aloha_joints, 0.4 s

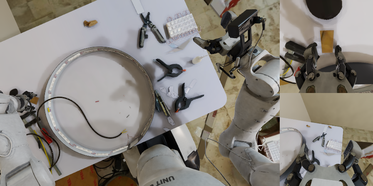R joints -87 -76 120 -127 -49 -26 59, 456 -342 287, 92 26 -28, 27 -96 0, 120. L joints 27 -65 -68 -21 47 27 -64, 536 493 11, 12 14 -98, 72 -70 -1, 55. Camera 341 -40 759, 0 0 -100, -40 -91 0
[0.470, -1.135, -1.183, -0.364, 0.817, 0.472, -1.116, 0.46, -1.524, -1.319, 2.096, -2.219, -0.863, -0.452, 1.037, 1.00]

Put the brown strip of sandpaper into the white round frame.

[0.466, -1.142, -1.184, -0.354, 0.817, 0.475, -1.109, 0.40, -1.524, -1.319, 2.096, -2.219, -0.863, -0.452, 1.037, 1.00]
